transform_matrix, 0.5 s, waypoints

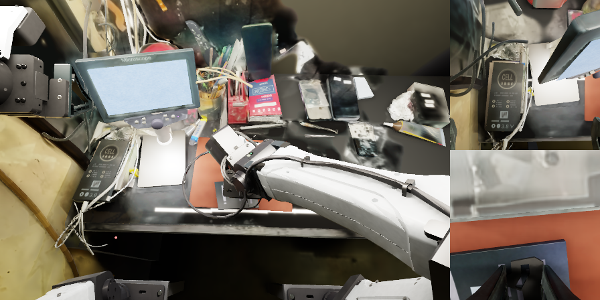R 254 -41 22, 26 0 -97, -3 -100 0, 27. L 280 272 301, 48 -1 -88, 0 -100 1, 98. Camera 58 2 556, 49 1 -87, 2 -100 0
right matrix: 0.965 -0.025 0.260 0.254 -0.025 -1.000 -0.004 -0.041 0.260 -0.002 -0.966 0.022; gripper: 0.027
left matrix: 0.879 -0.001 0.477 0.280 0.004 -1.000 -0.010 0.272 0.477 0.011 -0.879 0.301; gripper: 0.098

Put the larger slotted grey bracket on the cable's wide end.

right matrix: 0.944 0.116 0.309 0.279 0.101 -0.993 0.063 -0.055 0.314 -0.029 -0.949 0.071; gripper: 0.021
left matrix: 0.879 -0.001 0.477 0.280 0.004 -1.000 -0.010 0.272 0.477 0.011 -0.879 0.302
